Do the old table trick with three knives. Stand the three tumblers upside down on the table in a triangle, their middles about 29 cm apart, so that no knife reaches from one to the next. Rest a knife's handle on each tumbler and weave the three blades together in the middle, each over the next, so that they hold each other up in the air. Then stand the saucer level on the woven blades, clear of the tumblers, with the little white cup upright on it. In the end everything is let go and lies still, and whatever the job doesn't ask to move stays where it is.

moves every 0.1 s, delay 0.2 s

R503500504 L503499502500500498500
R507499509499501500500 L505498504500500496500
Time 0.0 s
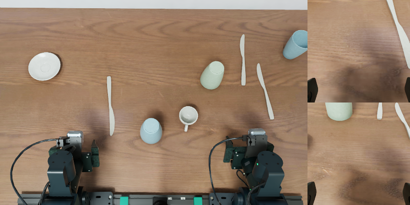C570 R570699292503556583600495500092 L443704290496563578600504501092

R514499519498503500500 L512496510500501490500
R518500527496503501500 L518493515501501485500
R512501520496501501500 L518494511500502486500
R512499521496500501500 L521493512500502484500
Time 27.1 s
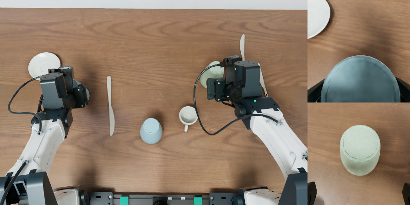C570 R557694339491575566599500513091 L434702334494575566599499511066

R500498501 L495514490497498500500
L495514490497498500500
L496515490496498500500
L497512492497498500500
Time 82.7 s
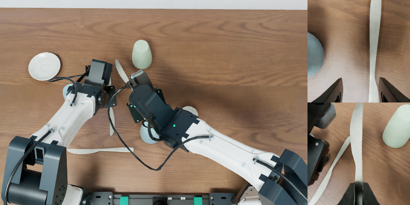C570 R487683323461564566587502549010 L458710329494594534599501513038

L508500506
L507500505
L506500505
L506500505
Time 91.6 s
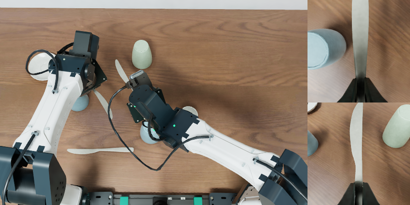C570 R487683323461564566587502549010 L450687334488595529582494556010

L490498504493472496491
L492499504493472495491
L496501503493472495491
L499504502493472494491
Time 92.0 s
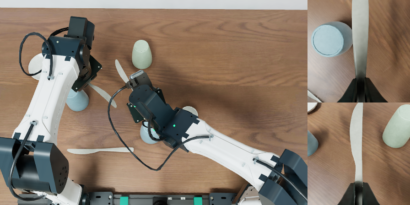C570 R487683323461564566587502549010 L448681334486597519565495576010

L503507500493472494491
L506508499493472493491
L509511498493472493491
L513513496493472493491
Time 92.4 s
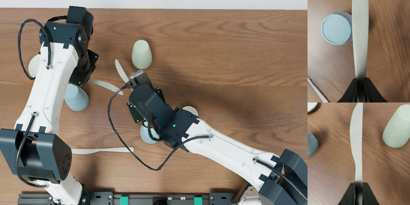C570 R487683323461564566587502549010 L449677334488599510540496592010

L515518495493473494491
L516521494493473495491
L515526495494479496491
L512530495493485497491
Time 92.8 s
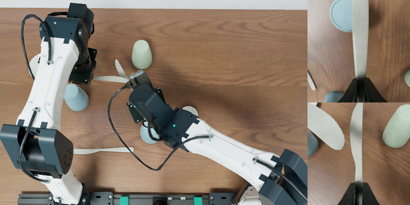C570 R487683323461564566587502549010 L451677332492600505513496599010

L507531493492490498491
L505531493492494499491
L504530494493497499491
L503530494493499500491
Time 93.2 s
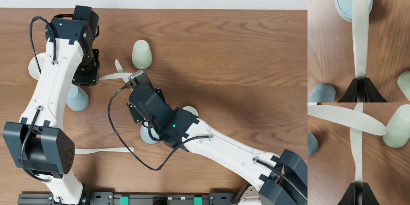C570 R487683323461564566587502549010 L454679332494600504501496600010

L502528493493500500491
L502527493493500500491
L502527493493500500491
L502524493493500500491
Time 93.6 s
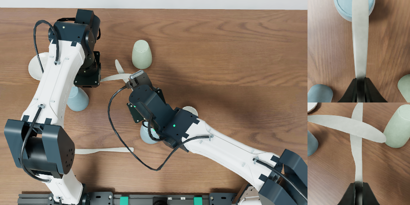C570 R487683323461564566587502549010 L454683332494600504499496600010

L502522493493500500491
L502520493493500500491
L502520493493501500491
L502520493493501500491
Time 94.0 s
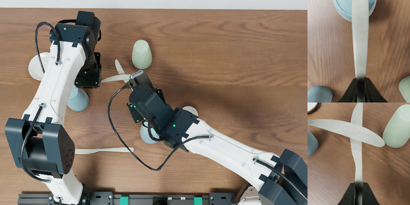C570 R487683323461564566587502549010 L454684332494600504499496600010

L502520493493501500491
L502517495494501500491
L501512497496500500491
L501506498
L500502499
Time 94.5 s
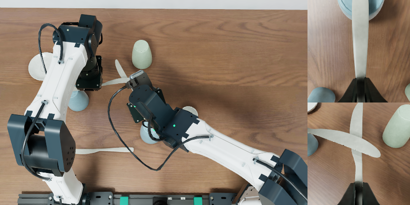C570 R487683323461564566587502549010 L454688331495600499499501600010

hold
hold
hold
L500500500500500500523
L500500500500500500523
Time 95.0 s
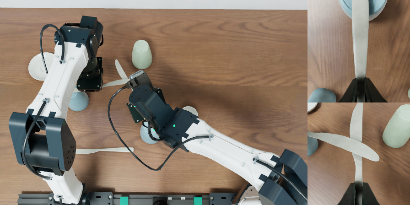C570 R487683323461564566587502549010 L455689330495600498499502600010

L500500500500500500517
hold
hold
hold
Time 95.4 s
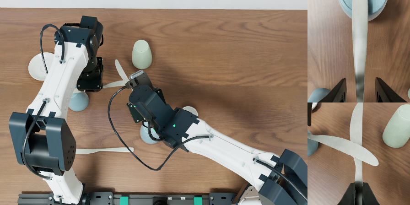C570 R487683323461564566587502549010 L455689330495600498499502600031

L500494500
L500489500
L500474501501502501500
L500459503502503501500
L500465502504511501500
L499480499504519502500
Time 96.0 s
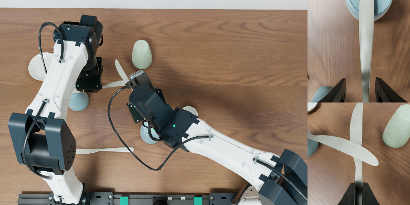C570 R487683323461564566587502549010 L455684329494600495499505600031

L498493493503525504500
L496496488503528505500
L495495487505529505500
L494494487505530505500
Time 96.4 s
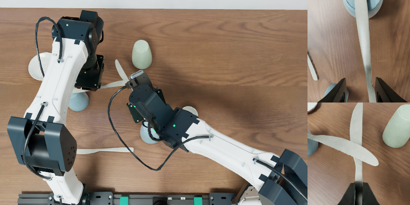C570 R487683323461564566587502549010 L455683328493600496515505599031

L494495487505530506500
L495496487505531506500
L495497487505531506500
L495496487505530506500
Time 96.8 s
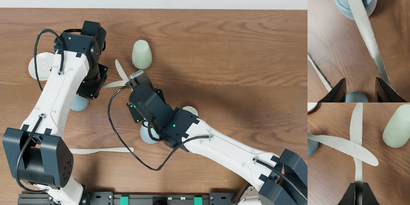C570 R487683323461564566587502549010 L455685324491600501541503591031

L495496488505530505505
L495497488506530505505
L496497489506530505500
L496497488506531505500
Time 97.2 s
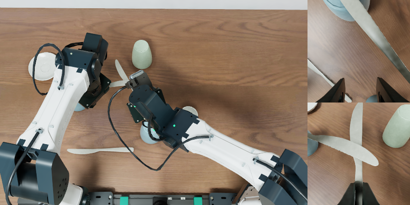C570 R487683323461564566587502549010 L455688319490599508567501574036

L497498489506531505500
L497498488505531505500
L498498489505530505500
L499499489506530504500
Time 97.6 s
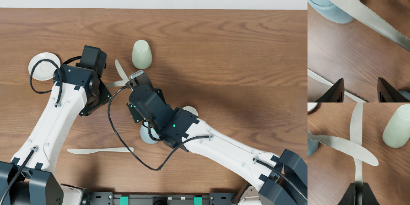C570 R487683323461564566587502549010 L455690316491599515583499555036

L501499489506531503500
L502499489506531503500
L503500489506531502505
L504500489506531501505
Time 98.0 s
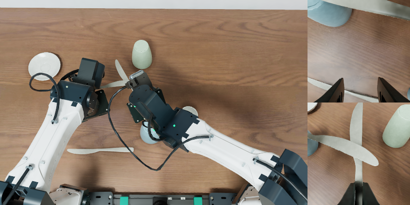C570 R487683323461564566587502549010 L455693312494597522596500527036

L505501489505531500500
L505501490506531500500
L505501489506531500500
L504501489506530499500
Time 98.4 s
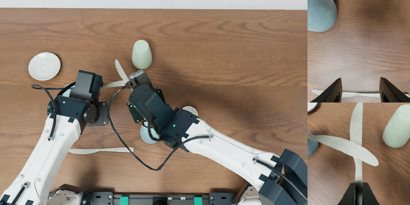C570 R487683323461564566587502549010 L456695308500596526600500501040

L504501490506530499500
L505501490506530498500
L507502490506530498500
L508501490507530497500
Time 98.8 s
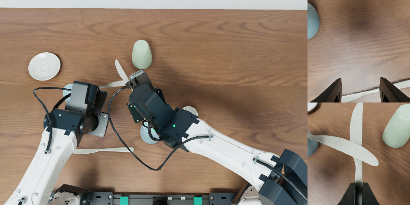C570 R487683323461564566587502549010 L458698304509596528596499473040

L508502490507530497500
L508502490507530497500
L509501490507530496500
L510501490507531496500
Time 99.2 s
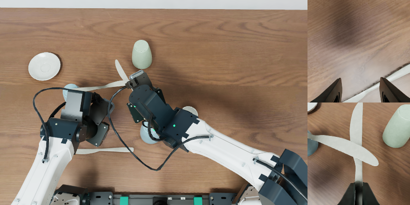C570 R487683323461564566587502549010 L460701300520594527583498445040

L511501490507531495500
L512502490507531495500
L512502489507530494500
L513502489507530494500
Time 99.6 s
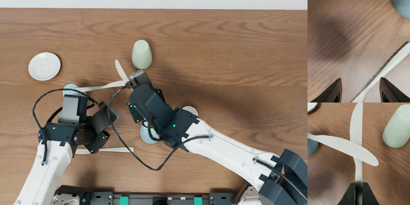C570 R487683323461564566587502549010 L462704295531593521565496424040

L513503488506530494500
L513504488505530494500
L512505487504529494500
L511504487503526494500
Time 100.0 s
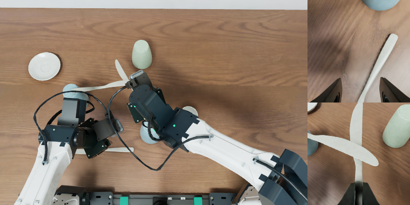C570 R487683323461564566587502549010 L465706292540591515540497409040

L510503489503522494500
L508502491503518495500
L508501492503516495500
L508501492502515495500
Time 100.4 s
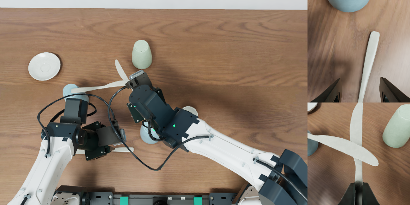C570 R487683323461564566587502549010 L468708289545589507521497402040

L507500492502513495500
L506500493501511496500
L506499494501510496500
L505498495501507496500
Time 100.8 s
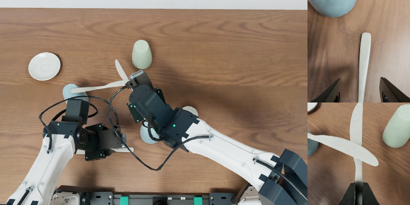C570 R487683323461564566587502549010 L469710287547588503508498400040

L505497497501505496500
L505497498501504497500
L504497498501503497500
L504497497500502497500
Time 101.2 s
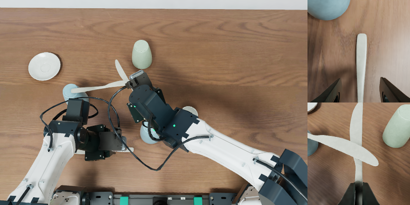C570 R487683323461564566587502549010 L469710287548588500503499400040

L504497497500502497500
L503497498
L502497499
L501498500
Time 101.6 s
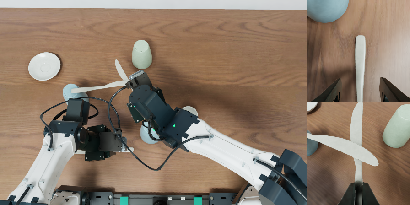C570 R487683323461564566587502549010 L470710286549587500501499400040

hold
hold
hold
L500502503502499500500
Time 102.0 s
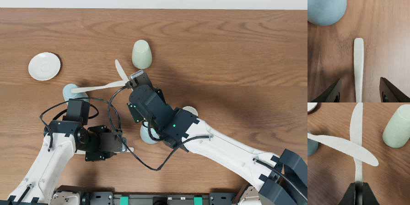C570 R487683323461564566587502549010 L470710286550586499500499400040

L500505505504500500500
L501515508507500500500
L501521511509501500500
L501518506506501500500
L500517497499501500500
L499517494495500501500
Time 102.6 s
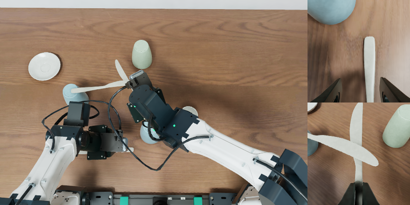C570 R487683323461564566587502549010 L471714289551586508500509400040

L499516494495500501500
L499513494495500501500
L499511495495500501500
L499511495495500501500
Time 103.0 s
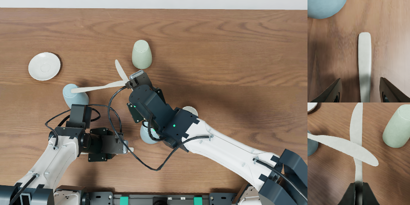C570 R487683323461564566587502549010 L470718287551586504500505400040

L499510495495500501500
L499510495495500501500
L499509495495500501500
L499508496496500501500
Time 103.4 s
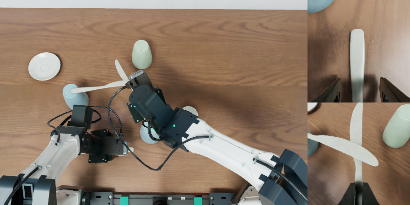C570 R487683323461564566587502549010 L470721285550586499500499400040

L499506498
L498506498
L498506499
L498506499
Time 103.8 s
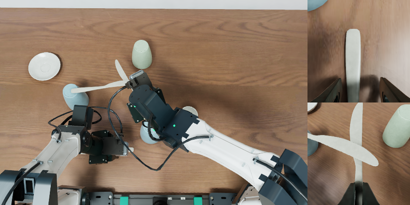C570 R487683323461564566587502549010 L471722285551586497499497400040

L497506499
L497506499
L497506499
L497506499
L496506499498500502460
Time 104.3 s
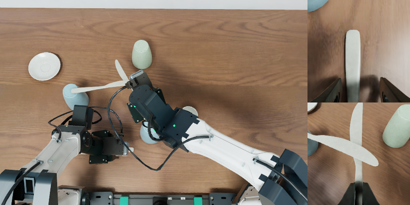C570 R487683323461564566587502549010 L471722285552586497499497400040

L496506498498500503460
L496505497498500503484
L495505498498500503488
L495505498498499503488
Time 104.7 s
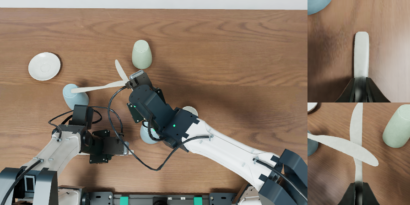C570 R487683323461564566587502549010 L471722285553585497499497400013

L495505498499500503488
L495505497498500504490
L495505497498500504490
L495505498499499503490
L495505499499499503490
L495505498498500504490
L495505497498500504490
L495505498499499503490
L495505498499499503490
L495505498498500504490
L495503499500500503490
L495500501502499503490
L496492506507499503490
L496485510512499503490
L497475517518499501490
L500469519520499500490
L501470517519499499490
